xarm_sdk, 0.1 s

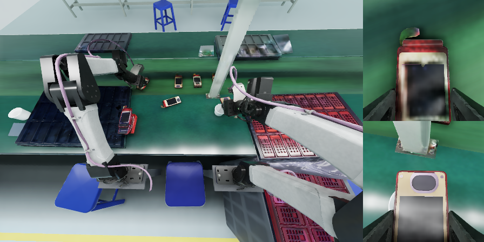R 322 -245 100, 60 10 -79, 18 -98 0, 54. L 548 270 22, 45 -22 -86, -36 -93 5, 54. Camera 22 -20 558, 41 3 -91, 2 -100 -2
right.set_servo_cartesian([321.5, -245.4, 99.7, 179.7, -37.5, 10.4])
right.set_gripper_position(512)
left.set_servo_cartesian([547.8, 270.0, 22.2, 176.7, -30.1, -19.7])
left.set_gripper_position(508)

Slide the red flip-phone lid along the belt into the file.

right.set_servo_cartesian([319.2, -208.9, 106.3, 180.6, -39.2, 19.6])
right.set_gripper_position(363)
left.set_servo_cartesian([559.9, 274.4, 45.7, 179.2, -33.6, -15.9])
left.set_gripper_position(363)
